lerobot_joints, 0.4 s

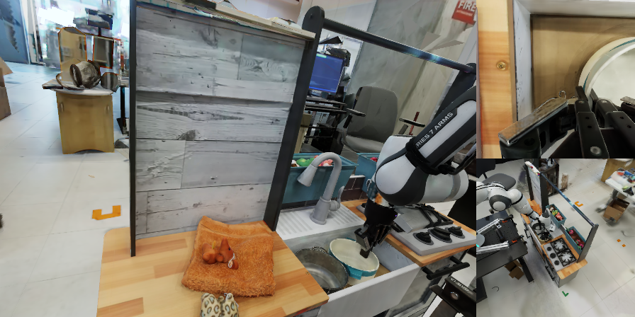R joints -8 70 -2 -92 -2 158 -12, 588 -105 64, -7 -2 -100, -9 100 -2, 7. Camera 270 496 497, 84 -40 -37, -36 -92 16
{"j1.pos": -8.4, "j2.pos": 69.9, "j3.pos": -1.7, "j4.pos": -91.8, "j5.pos": -1.8, "j6.pos": 158.0, "j7.pos": -12.5, "grip.pos": 8}

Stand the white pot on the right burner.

{"j1.pos": -9.3, "j2.pos": 61.6, "j3.pos": -2.1, "j4.pos": -101.3, "j5.pos": -2.3, "j6.pos": 158.6, "j7.pos": -13.2, "grip.pos": 0}
